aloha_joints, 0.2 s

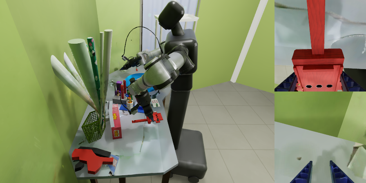R joints -26 -51 33 -78 3 30 -23, 552 -418 80, 84 -18 -51, -16 -98 7, 29. L joints -59 95 -90 -129 89 56 25, 125 300 106, -27 -10 -96, 34 -94 0, 66. Camera 58 1124 886, 17 -81 -57, -98 -20 0
[-1.031, 1.662, -1.577, -2.259, 1.557, 0.978, 0.429, 0.64, -0.450, -0.889, 0.583, -1.353, 0.049, 0.520, -0.400, 0.28]

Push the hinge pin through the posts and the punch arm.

[-1.031, 1.662, -1.577, -2.259, 1.557, 0.978, 0.429, 0.24, -0.474, -0.879, 0.561, -1.345, -0.039, 0.744, -0.271, 0.29]
